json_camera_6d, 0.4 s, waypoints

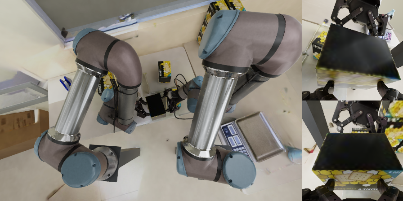R 83 29 968, -57 40 72, -26 -92 31, 88. L -19 61 967, 71 30 64, 22 77 -60, 88. Camera 1175, -4 -29 -96
{"right": {"position": [0.083, 0.029, 0.968], "rotation": [-0.779, 0.012, -0.627, -0.261, -0.915, 0.307], "gripper": 0.088}, "left": {"position": [-0.019, 0.061, 0.967], "rotation": [0.669, -0.568, -0.480, 0.220, 0.768, -0.601], "gripper": 0.088}}

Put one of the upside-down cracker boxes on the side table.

{"right": {"position": [0.111, 0.018, 0.968], "rotation": [-0.774, 0.010, -0.633, -0.261, -0.916, 0.305], "gripper": 0.088}, "left": {"position": [0.019, 0.048, 0.964], "rotation": [0.664, -0.565, -0.490, 0.218, 0.773, -0.597], "gripper": 0.088}}
